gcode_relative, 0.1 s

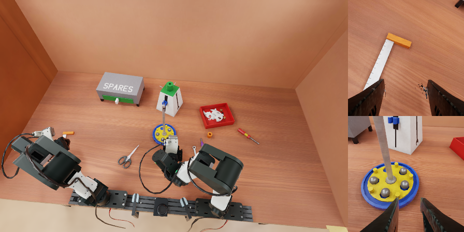R 270 -20 68, 91 7 -41, 8 -100 1, 27. L 216 498 76, 68 11 -72, 39 -89 24, 52. Camera -132 -47 920, 55 3 -83, 9 -100 2

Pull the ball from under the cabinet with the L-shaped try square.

T1 G91 G1 X0.0 Y0.0 Z0.0 A0.0 B0.0 C0.0 S27.0
T2 G91 G1 X-9.2 Y8.4 Z-8.5 A2.2 B-0.1 C-2.4 S52.2
